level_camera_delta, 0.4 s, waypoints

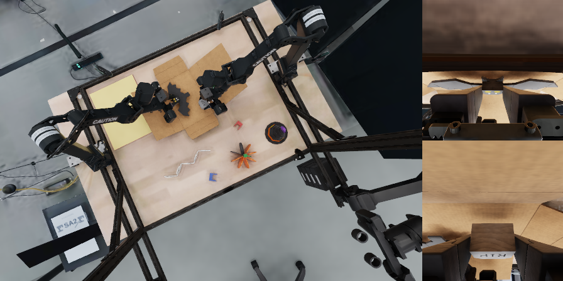R -39 833 246, -56 76 -33, 50 0 -87, 42. L -173 837 266, 66 65 37, -49 1 87, 26. Camera 871, -1 100 9, 100 1 0

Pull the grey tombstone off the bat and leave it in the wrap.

R511501483501500499458 L502509501501500499474
